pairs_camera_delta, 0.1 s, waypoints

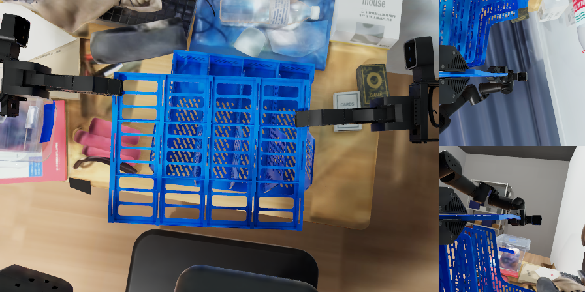R 141 -45 780, -100 5 2, 2 -1 100, 7. L -176 -98 784, 100 8 -1, -1 1 -100, 7. Camera 1070, 0 -18 -98

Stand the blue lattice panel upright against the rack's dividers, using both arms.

R: position x=+8 y=+18 z=-20 rotation rx=+10.5 ry=+0.7 rz=+0.4 grip=-7 | L: position x=+9 y=+16 z=-25 rotation rx=+10.5 ry=+0.7 rz=+0.8 grip=-7
